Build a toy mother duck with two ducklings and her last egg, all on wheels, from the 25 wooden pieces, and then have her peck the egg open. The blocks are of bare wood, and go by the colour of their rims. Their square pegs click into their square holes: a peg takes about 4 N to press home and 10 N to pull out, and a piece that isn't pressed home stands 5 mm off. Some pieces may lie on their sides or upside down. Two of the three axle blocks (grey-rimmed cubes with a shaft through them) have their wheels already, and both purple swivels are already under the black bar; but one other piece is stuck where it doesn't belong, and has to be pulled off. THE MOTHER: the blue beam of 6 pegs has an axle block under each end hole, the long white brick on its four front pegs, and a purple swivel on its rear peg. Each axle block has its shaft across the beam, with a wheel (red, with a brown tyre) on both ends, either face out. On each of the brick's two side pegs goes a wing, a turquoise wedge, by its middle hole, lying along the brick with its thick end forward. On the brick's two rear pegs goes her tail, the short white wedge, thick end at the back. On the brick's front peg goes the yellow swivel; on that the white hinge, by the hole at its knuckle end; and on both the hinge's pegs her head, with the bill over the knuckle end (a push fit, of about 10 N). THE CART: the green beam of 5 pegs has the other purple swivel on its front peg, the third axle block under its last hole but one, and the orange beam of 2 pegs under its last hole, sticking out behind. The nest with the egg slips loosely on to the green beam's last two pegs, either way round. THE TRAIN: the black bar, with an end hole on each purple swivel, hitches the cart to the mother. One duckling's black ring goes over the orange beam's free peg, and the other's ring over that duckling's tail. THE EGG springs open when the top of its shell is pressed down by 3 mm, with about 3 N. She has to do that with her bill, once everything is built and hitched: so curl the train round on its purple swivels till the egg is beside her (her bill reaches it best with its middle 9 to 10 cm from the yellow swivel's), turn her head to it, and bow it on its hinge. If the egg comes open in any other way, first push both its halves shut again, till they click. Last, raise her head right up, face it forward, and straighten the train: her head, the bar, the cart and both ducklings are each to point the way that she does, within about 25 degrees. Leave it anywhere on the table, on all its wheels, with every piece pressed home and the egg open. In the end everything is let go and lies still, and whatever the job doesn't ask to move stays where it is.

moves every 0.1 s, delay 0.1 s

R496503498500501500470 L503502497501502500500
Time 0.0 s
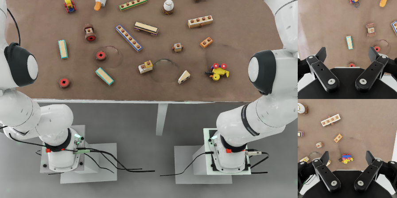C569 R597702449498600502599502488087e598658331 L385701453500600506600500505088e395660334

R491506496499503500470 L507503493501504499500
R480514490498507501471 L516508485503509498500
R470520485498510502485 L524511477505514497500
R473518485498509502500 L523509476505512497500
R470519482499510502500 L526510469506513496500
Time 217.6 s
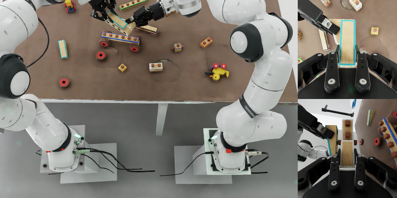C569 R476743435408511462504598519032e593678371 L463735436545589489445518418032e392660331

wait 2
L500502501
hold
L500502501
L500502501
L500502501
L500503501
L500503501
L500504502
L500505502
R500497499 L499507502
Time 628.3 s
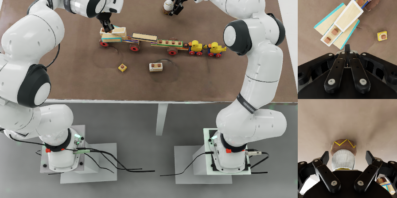C569 R528786492450586500497498400087e594691383 L452754434498600499554501416000e407660327

R494511507
R495509508
R496508508
R496507507
R497505505
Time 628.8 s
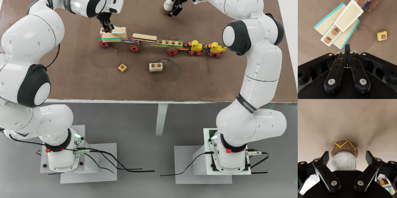C569 R527788493450587501496499400087e593692384 L452754434498600499554501416000e407660327

R498502504
R499500503
R500498501500500501460
R501499500500500501460
R501499499500500501460
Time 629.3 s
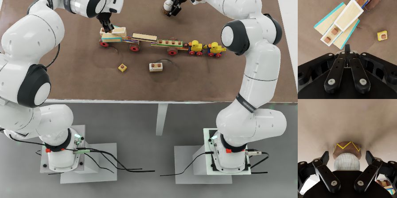C569 R526789494450586502496500400080e593693384 L452755433498600499554501416000e407660327

R501499498499500501460
R501499498499500501460
R501499498499500501460
R501499498499500501460
R500499498
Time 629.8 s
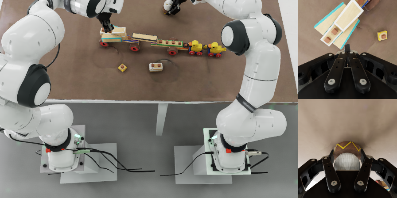C569 R526789494450586503496500400062e593693384 L452755433497600499554501416000e407660327

R500499498
R499499498
R498499497
R498499498
R498499498
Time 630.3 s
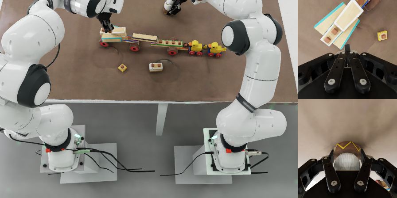C569 R527789494450586502496500400062e593693384 L452755433497600499554501416000e407660327

R498499498
R498500499
hold
hold
hold
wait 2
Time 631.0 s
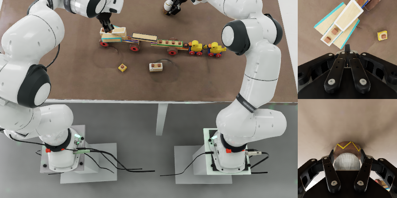C569 R526789493449586502496499400062e593693384 L452754433497600499554501416000e407660327

R500496500
R500492500
R500481500
R501471500
R503461492501502499490
R505455484500504499490
R507459469500508498490
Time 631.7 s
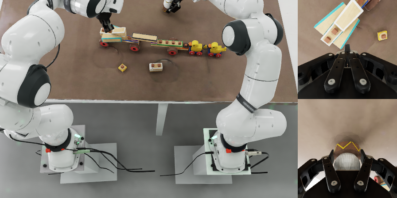C569 R525783494448585502496500400062e593691383 L452754433497600499554501416000e407660327

R510467455499510498490
R512477452499510497490
R515484447500512496490
R517487445500513496490
R518489443501515496490
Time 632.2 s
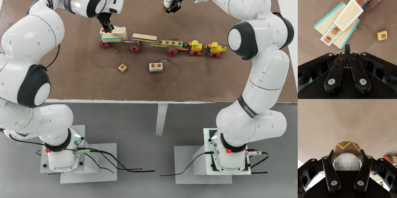C569 R525773483447585506488499401062e594679372 L452754433497600499554501416000e407660327

R519488441501515496490
R520487440501515496490
R521486440501515496490
R522485441502516496490
R522485442502516496490
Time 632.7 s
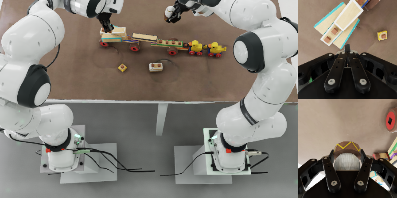C569 R526770466449585512474498404062e592667355 L452754433497600499554501416000e407660327

R522485443502516496490
R522485443502516496490
R521484444502516497490
R520485447502515497490
R518486461503512497490
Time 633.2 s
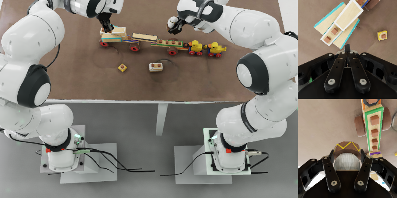C569 R529767447452586519459497409062e590659335 L452754433497600499554501416000e407660327

R517490466503511497490
R515493472503510498490
R513496474503510498490
R512496478503508498490
R510498483503507498490
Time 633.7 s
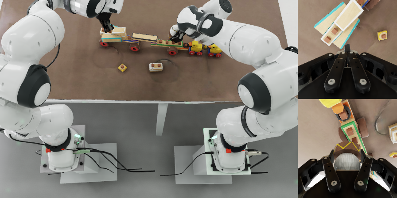C569 R532767436455586523451497413062e589657322 L452754433497600499554501416000e407660327

R509498488503506499490
R509499492503505499490
R508500494503505499490
R508498495503504499490
R507499496503503499490
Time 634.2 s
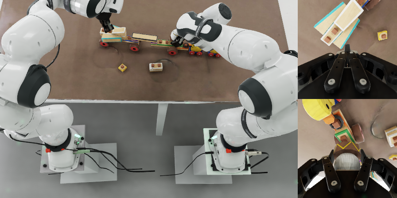C569 R533770432456586524448497415062e588657319 L452754433497600499554501416000e407660327

R506500497503503499490
R506498499504502499490
R505497500504502499490
R505496500504501499490
R505495500503501499490
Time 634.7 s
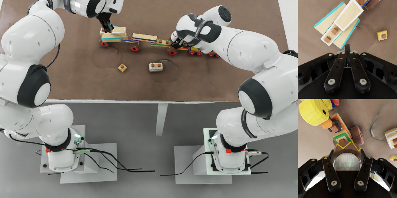C569 R533771431456586525447497415062e588657319 L452754433497600499554501416000e407660327

R505495501503501499490
R505495501503501499490
R505495500503501499490
R504495499
R503495498
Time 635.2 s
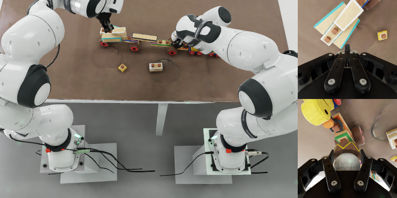C569 R533771432457586527446499416062e588657319 L452754433497600499554501416000e407660327

R503495498
R502496498
R501498499
hold
hold
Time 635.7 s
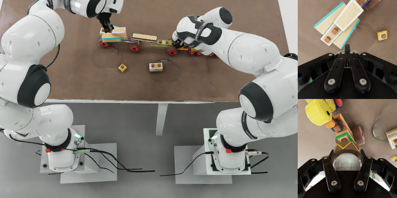C569 R534770432458586528446501416062e588657317 L452754433497600499554501416000e407660327

hold
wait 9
R500502501
R500503501
R500504501
R500504501
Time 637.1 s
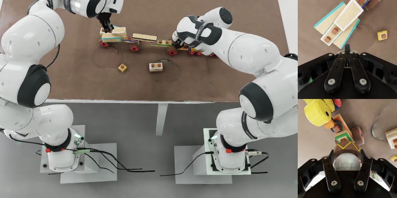C569 R534770431457586528446500416062e588657316 L452754433497600499554501416000e407660327

R500504501
R500505501
R500505501
R500504501
R500503502
R500501502
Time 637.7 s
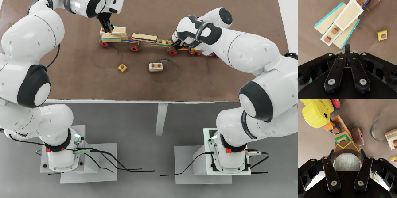C569 R534771431457586527446499416062e588657317 L452754433497600499554501416000e407660327

R500500503
R500499503
R500499502
hold
R499500501
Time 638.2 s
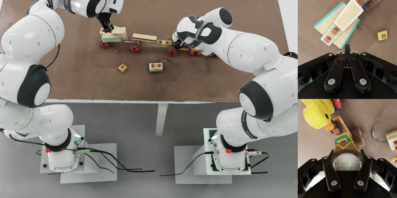C569 R535771431457586527446500416062e588657318 L452754433497600499554501416000e407660327

hold
R499501500
hold
R499501500
R499501500
R499501500
R499501501
R500501501
R500502501
hold
R500502500
R499502500
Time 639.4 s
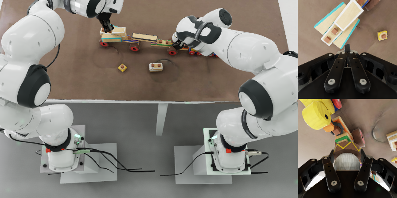C569 R534772431457586528446500416062e588657318 L452754433497600499554501416000e407660327

R500503500
R500504500
R500505500
R500506499
R500507499
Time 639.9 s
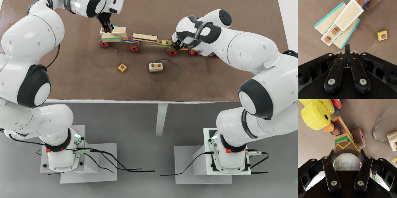C569 R534773432457586528446500416062e588657319 L452754433497600499554501416000e407660327

R500507499
R501506499
R501504499
R500502499
hold
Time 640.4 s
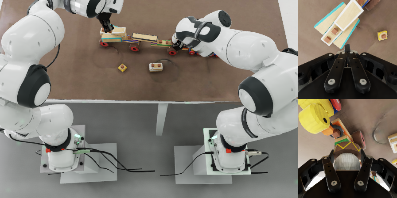C569 R534775432457586528446500416062e588657321 L452754433497600499554501416000e407660327

hold
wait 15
R501501499499500499524 L498500505500498499540
R501501499499500499524 L497501510501497499540
R503498498499500499524 L493502524502492498540
R505493497499500499520 L491504537503488497540
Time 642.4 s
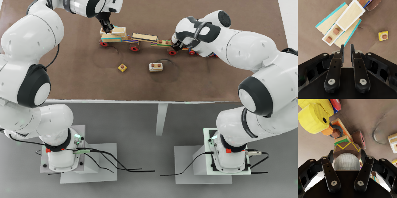C569 R534775431457586527446500416071e588657321 L451754435498600501555502417022e406660327

R505491499500501499509 L493505533502489498529
R508482497 L492508540502488498516
R512475495 L492510547502487498500
R515469493 L492510553502485497500
R519461489 L491511557502484496500
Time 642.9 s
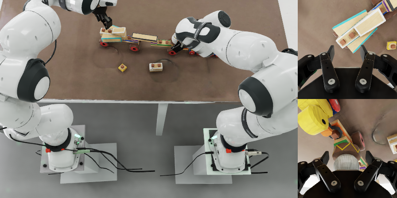C569 R534774431457586527446500416086e588657319 L447754444500600507567505426057e405660331

R523456486 L490511560502484496500
R524456484 L490511559502484496500
R527457484 L491511560503484496500
R528459485 L491511561503483496500
R528462486 L491510559503484496500
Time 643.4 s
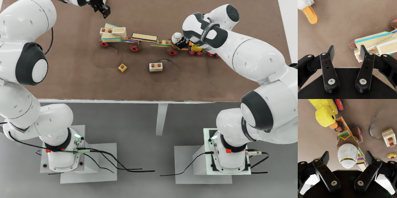C569 R539763429457586527446500416086e589658309 L443756461503599512580505440057e401663343

R530468491499501497500 L490511559503484496500
R531474495498501496500 L489511560503483496500
R531478498498501496500 L490511559503483496500
R527483501498501496500 L491513560503483496500
R521484503498501497500 L492514558503485496500
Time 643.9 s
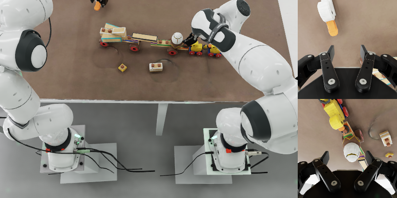C569 R547757428459587527446500416086e589659301 L438757478505598519590504457057e397667355

R517486503498501498500 L493515554503486497500
R513486503 L494514545502489497500
R510487502 L495514539501490498500
R508488501 L496514534501492499500
R507489500 L496513531501492499500
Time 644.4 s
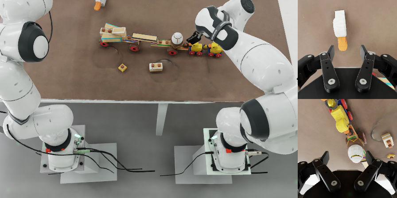C569 R551756429460588526446500416086e589659301 L436759491506597523595501469057e396672364

R507489500 L496513528501493499500
R506489500 L496513526501494499500
R504491500 L495513524501495500500
R502495498 L496514522500495500500
R501498497 L497516521500495500500
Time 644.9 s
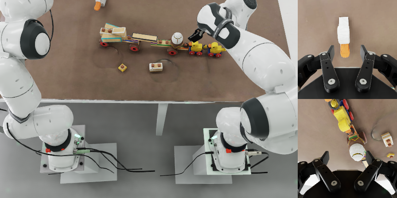C569 R552753430460588525446499416086e589658301 L435760496506597525597500474057e396674367

R500499497 L497516520500496500500
R500500497 L497515518500496500500
R501501497 L497513516500497501500
R501502498 L497511515
R501503498 L497509514
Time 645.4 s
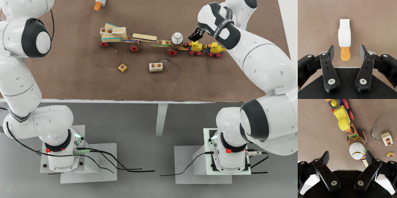C569 R552752430460588525446500416086e589659301 L435762498506597525597500476057e396676369

R501503498 L497509513
R500502499 L496510513
L497510512
L499508509
L500505505
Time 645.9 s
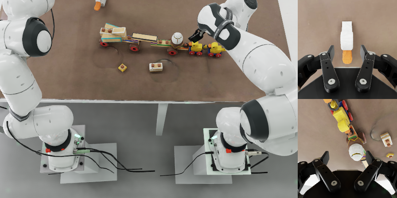C569 R553753429461588525446499416086e589659300 L434764500505596526598501478057e395677371

hold
L500497497
L500496495
L499496495
L499497495
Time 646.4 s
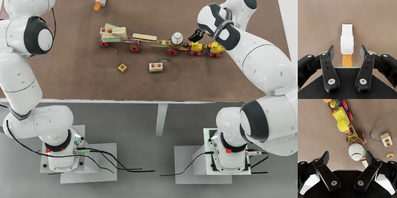C569 R552753429461588525446500416086e589659300 L435765502505597526598500478057e395679374

L499498495
L499498495
L499498496
L499498496
L498498496
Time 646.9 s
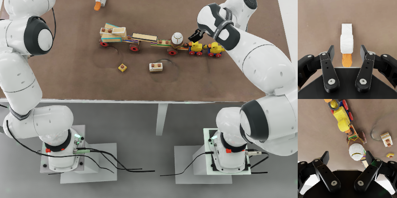C569 R552753429461588525446500416086e589659300 L435765502505597525598501478057e395679374

L498499496
L499501497
L499501497
L498501499
L498501500
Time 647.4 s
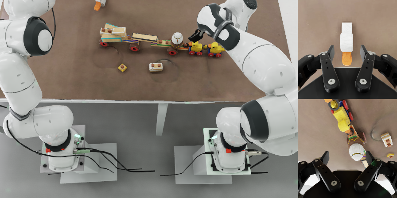C569 R552753429461588525446500416086e589659300 L435764501505597525598501478057e395679373

hold
hold
L501500501
L502499501
L502499501
L502500501
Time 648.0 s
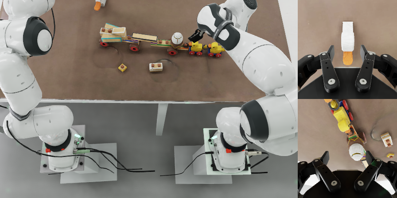C569 R552753429461588525446500416086e589659300 L434765501504597525598501478057e395678373

L501500502
L501503502
L501506503
L501512505
L501517506
L501517508
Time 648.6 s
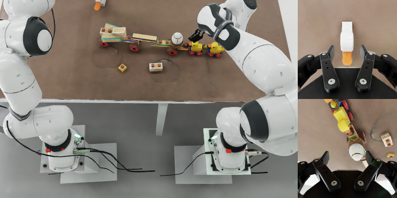C569 R552753429461588525446500416086e589659300 L434765501505597525598501478057e395678373

L501519509
L501519511
L501519512
L501518512
L501516512
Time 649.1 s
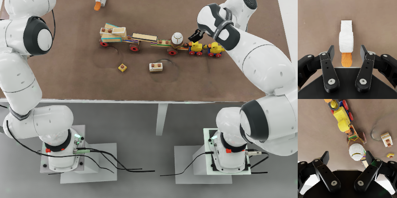C569 R552753429461588525446500416086e589659300 L435769501505597525597501478057e395679374

L501515512
L501515512
L501513512
L501511511
L502510511
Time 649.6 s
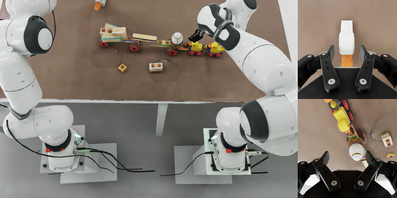C569 R552753429461588525446500416086e589659300 L435772501505597525597500478057e395680375

L502508511
L502508510
L502508510
L502507510
L502505509
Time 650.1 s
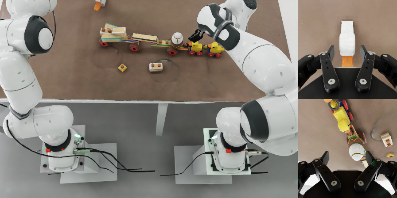C569 R552753429461588525446500416086e589659300 L434773502505597525598501478057e395681375

L502502507500500499460
L501500504500500499460
L500498501500500500460
L499498499500500500462
L499498497500501500468
